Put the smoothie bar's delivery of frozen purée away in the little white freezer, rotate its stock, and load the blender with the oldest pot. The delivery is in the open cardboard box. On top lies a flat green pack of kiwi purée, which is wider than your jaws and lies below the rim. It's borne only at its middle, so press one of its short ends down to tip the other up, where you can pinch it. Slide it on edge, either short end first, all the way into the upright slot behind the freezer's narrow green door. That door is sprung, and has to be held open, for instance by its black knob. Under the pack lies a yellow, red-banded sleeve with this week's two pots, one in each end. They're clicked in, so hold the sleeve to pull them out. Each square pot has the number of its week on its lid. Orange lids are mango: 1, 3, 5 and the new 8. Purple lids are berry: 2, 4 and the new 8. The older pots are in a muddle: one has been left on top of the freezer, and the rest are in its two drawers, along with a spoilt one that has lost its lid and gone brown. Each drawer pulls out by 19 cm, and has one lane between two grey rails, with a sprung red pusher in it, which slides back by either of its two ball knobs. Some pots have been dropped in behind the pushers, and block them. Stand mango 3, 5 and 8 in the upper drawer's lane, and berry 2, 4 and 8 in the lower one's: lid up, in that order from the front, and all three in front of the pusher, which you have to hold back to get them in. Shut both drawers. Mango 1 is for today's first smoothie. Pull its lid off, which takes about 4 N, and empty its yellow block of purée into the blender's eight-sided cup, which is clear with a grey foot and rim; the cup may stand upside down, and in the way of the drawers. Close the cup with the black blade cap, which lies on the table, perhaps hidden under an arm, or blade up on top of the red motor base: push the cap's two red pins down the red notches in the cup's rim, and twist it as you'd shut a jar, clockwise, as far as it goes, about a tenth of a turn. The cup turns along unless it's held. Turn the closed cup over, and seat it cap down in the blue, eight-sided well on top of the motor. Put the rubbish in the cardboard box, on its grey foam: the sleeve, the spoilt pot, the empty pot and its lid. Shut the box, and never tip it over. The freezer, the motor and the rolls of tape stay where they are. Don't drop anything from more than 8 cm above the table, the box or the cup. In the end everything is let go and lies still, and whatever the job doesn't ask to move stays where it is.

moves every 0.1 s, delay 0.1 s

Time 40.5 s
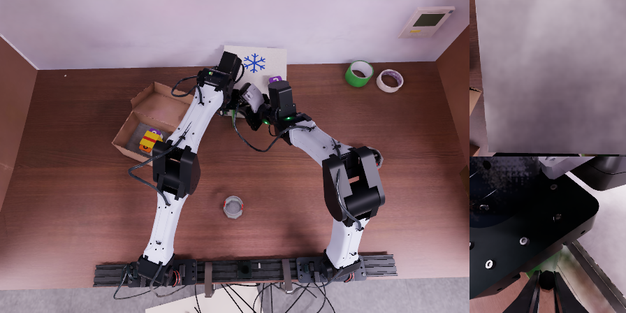C569 R503698371430552549557499582015 L492706377503594533600500493000

L500496504
L500496503
L500497503
L500497503
L494491491
L489485478
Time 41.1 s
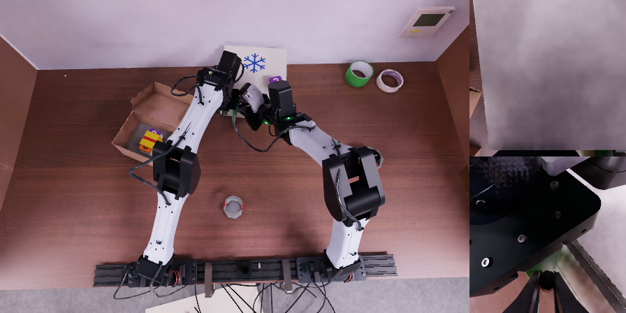C569 R503698371430552549557499582015 L492706377503595532600500492000

L483479467
L476469461
L474462464
L472465466
L469472469500502500515
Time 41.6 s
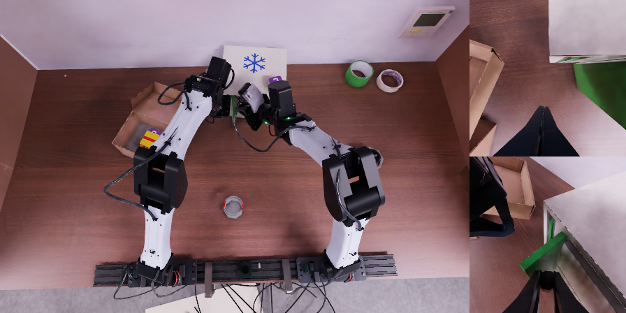C569 R503698371430552549557499582015 L484699368503594534600500493000

L467477471498503500515
L467479472497505501511
L465480472495507501534
L464480473494509501534
L464481475493510501516
